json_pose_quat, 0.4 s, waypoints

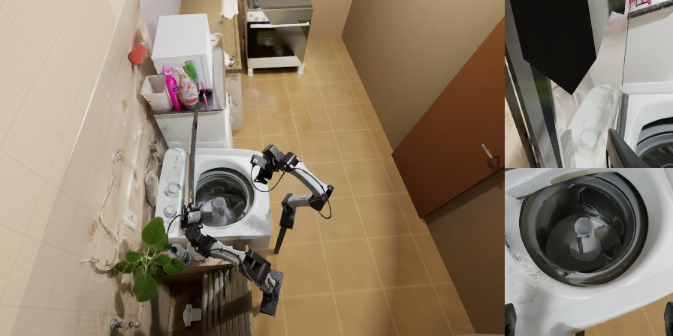R 213 -272 778, 61 0 -79, 1 -100 0, 98. L 491 13 788, 59 -80 -1, -77 -57 -29, 23. Camera 59 395 1939, 14 -50 -85, -96 -27 0
{"right": {"position": [0.213, -0.272, 0.778], "rotation": [0.000, -0.946, -0.003, -0.324], "gripper": 0.098}, "left": {"position": [0.491, 0.013, 0.788], "rotation": [0.220, 0.581, -0.411, 0.668], "gripper": 0.023}}

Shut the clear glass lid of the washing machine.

{"left": {"position": [0.424, -0.004, 0.753], "rotation": [0.180, 0.528, -0.507, 0.657], "gripper": 0.008}}
